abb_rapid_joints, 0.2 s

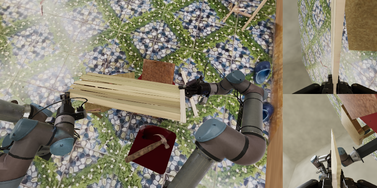R joints 81 -25 49 -11 -36 -247, 616 -195 138, -45 88 14, -54 -15 -83, 16. L joints 3 -113 132 -62 -49 -223, 315 345 230, 62 60 -51, -54 -15 -83, 7. Camera 286 -87 959, 25 11 -96, 40 -92 0
T_ROB_R: MoveAbsJ [81.0,-24.9,48.7,-11.1,-36.3,-246.6], vmax, fine, tool0;
T_ROB_R: g_MoveTo 15.9;
T_ROB_L: MoveAbsJ [3.3,-113.2,132.4,-62.3,-48.8,-222.9], vmax, fine, tool0;
T_ROB_L: g_MoveTo 6.6;

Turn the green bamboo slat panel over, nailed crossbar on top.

T_ROB_R: MoveAbsJ [80.8,-24.2,48.8,-13.2,-36.3,-250.0], vmax, fine, tool0;
T_ROB_R: g_MoveTo 0.1;
T_ROB_L: MoveAbsJ [0.4,-110.1,136.1,-63.4,-47.8,-229.4], vmax, fine, tool0;
T_ROB_L: g_MoveTo 0.0;
